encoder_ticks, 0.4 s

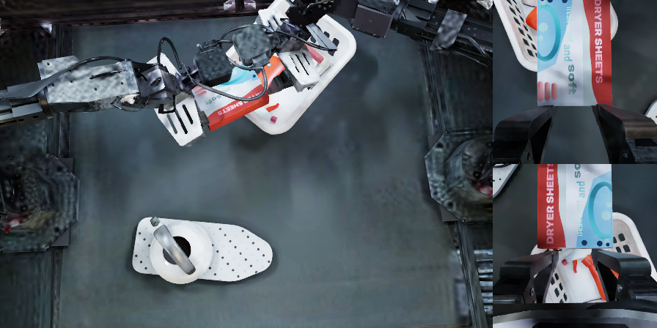R joints -32 9 1 26 64 -63, 166 -29 188, -19 45 -87, 92 39 0, 38. L joints 16 -6 17 4 57 -10, 114 92 191, 15 -34 -93, -92 -39 -1, 38. Camera -170 14 927, 24 0 -97, -6 -100 -1
1682,2148,2055,2349,2781,1335,38,2226,1975,2245,2091,2702,1932,38

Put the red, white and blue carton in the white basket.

1589,2150,2044,2411,2852,1190,37,2257,2078,2092,2101,2736,1903,38
